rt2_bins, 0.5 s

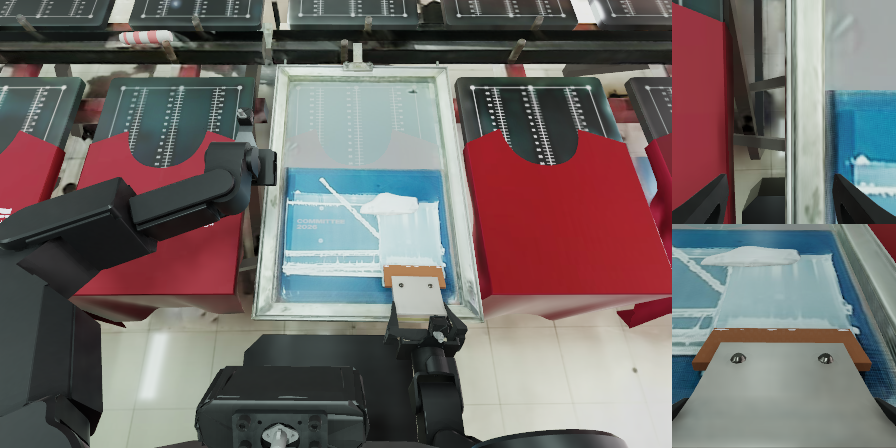R 210 -191 44, 91 -1 -41, -2 -100 0, 96. L 488 140 92, 41 -1 -91, -2 -100 0, 58. Camera 127 -28 711, 36 0 -93, 0 -100 0

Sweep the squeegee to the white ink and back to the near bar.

0 146 126 145 128 140 129 116 128 128 128 128 128 128 103
